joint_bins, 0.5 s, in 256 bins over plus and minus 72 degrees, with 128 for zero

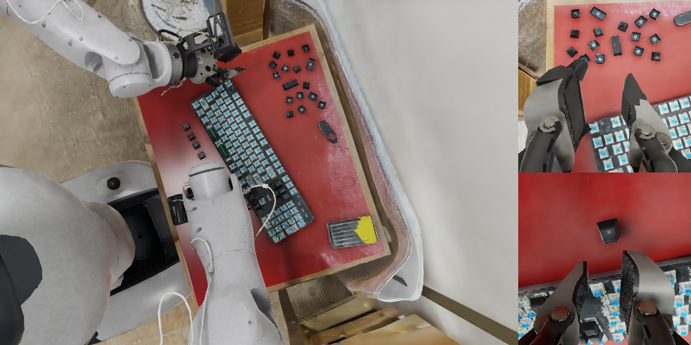R joints 19 -94 -47 -93 -69 -44 7, 309 9 50, 0 0 -100, 13 99 0, 23. L joints 32 -17 -13 -127 8 45 -12, 460 248 212, 82 -11 -57, -12 -99 1, 23. Camera 383 -48 1068, 3 7 -100, 92 -40 0

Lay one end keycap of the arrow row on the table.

127 136 128 135 207 150 177 50 128 128 128 128 128 128 128 48
